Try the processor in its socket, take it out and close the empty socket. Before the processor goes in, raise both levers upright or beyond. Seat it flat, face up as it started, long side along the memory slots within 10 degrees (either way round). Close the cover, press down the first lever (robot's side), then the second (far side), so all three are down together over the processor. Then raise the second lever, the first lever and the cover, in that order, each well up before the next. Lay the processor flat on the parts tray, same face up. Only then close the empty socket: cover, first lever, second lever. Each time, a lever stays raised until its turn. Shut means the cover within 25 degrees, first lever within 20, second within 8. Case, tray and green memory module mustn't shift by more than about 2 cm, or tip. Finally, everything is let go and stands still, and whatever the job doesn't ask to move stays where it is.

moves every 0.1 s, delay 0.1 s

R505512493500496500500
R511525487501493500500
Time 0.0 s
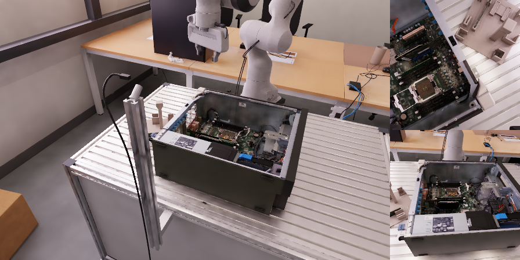C536 R515593491501600497441503581078e607513562

R511527486501493500500
R515535482501491500492
R515540480501489500492
R517544477501488500500
R514536482500490499505
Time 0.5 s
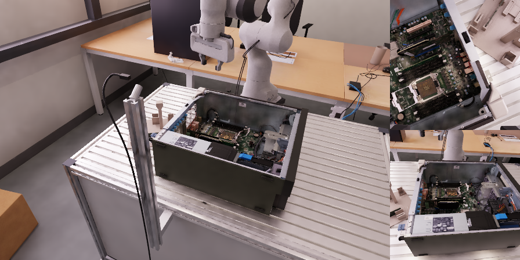C536 R519602486499600498433501575067e604511561

R515537481500490499500
R515538480500490499500
R517543477500488499500
R515536481501491499500
R515538481501491498492
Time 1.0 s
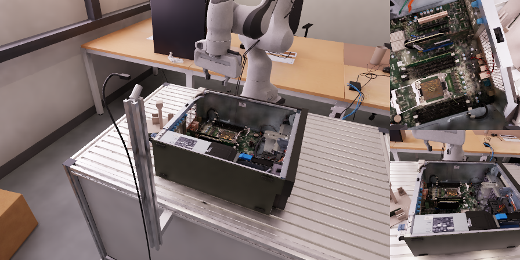C536 R524614479499600499425500566069e597508557

R515540480501490498492
R516544478500489499500
R514537482501491499506
R513540483501491498500
R512542482501491498500
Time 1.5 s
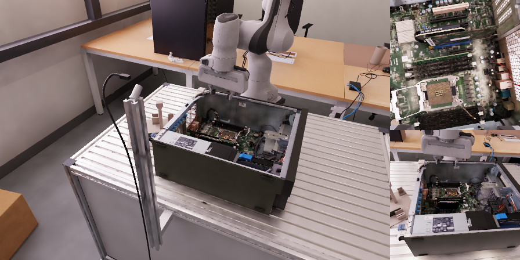C536 R529626473499600500418499557060e588505547

R511542482500491499500
R511547481500492498494
R511550481501491498494
R509547482501492498500
R507544483501493499505
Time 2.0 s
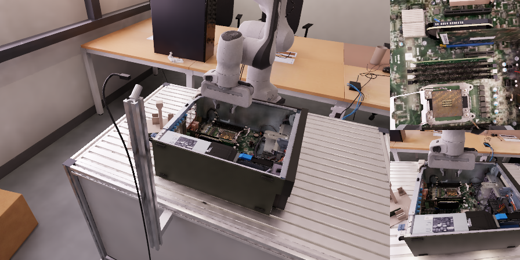C536 R533640468499600499412499548050e578505534

R504539484501494499500
R503534486501495499500
R503528488501497499500
R502524490
R502521492
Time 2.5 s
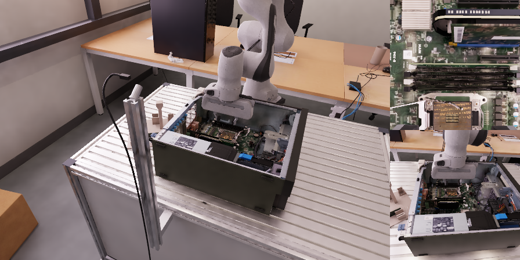C536 R534651465500600500409500542052e568508522

R501519494
R500518495
R500517495
R499517496
R499515496
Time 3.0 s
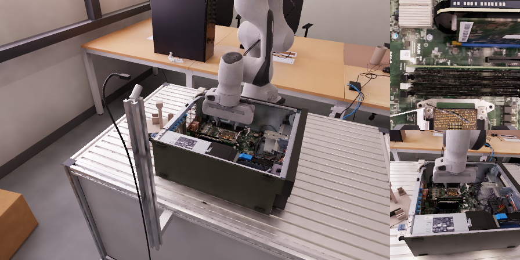C536 R535655464500600500409500541052e564510517

R499513496
R499510496
R500508497
R500506497
R500506497
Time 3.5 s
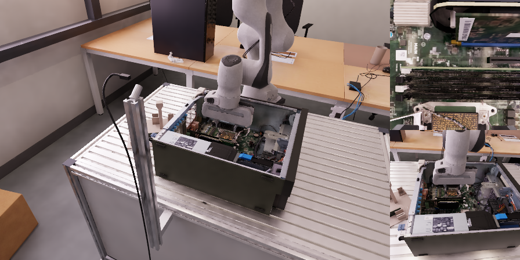C536 R534657464500600500409500542052e562511515

R500505497
R500505498
R500504498
R500503499
hold
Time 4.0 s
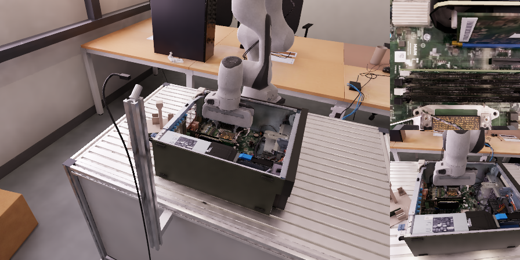C536 R534659463500600500409500542052e561512513

hold
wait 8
R504498498
R509498496
R513498494
R516497493
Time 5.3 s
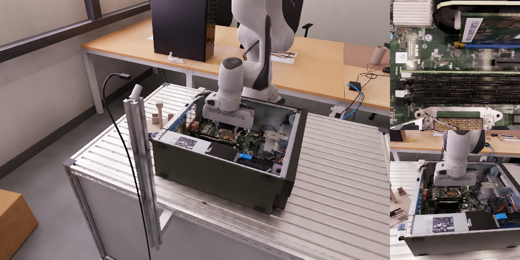C536 R535659462500600500409500542052e561512513

R518494493
R519491492
R522490491
R526490491
R530492491
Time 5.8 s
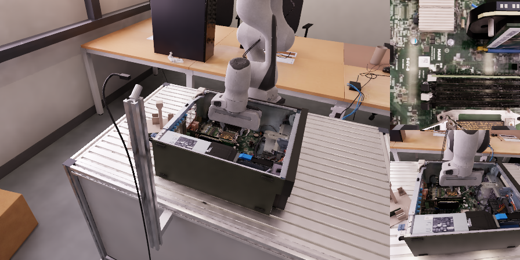C536 R541658458500600499409500542052e564511512

R533495491
R524484501501501499485
R513472510502501499485
R501468526502501500494
R493469536501500500509
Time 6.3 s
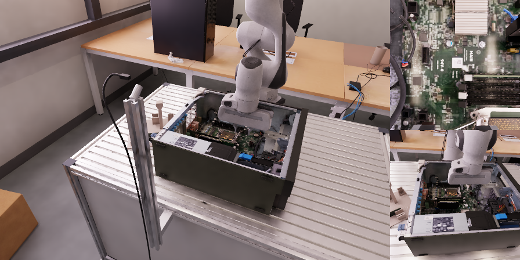C536 R550655455500600499409501542032e568510514

R491474541
R493481538
R494486534502499500525
R495489529502499499525
R495491526502499499514
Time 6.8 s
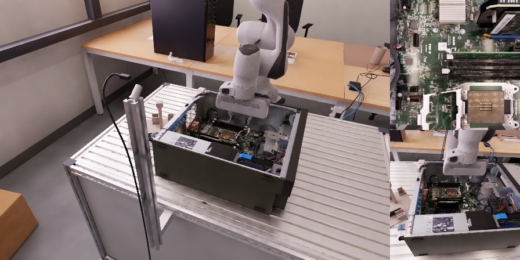C536 R547648464499600499410500543055e575506526

R495492523
R495493521
R496494520
R496494520
R496494520
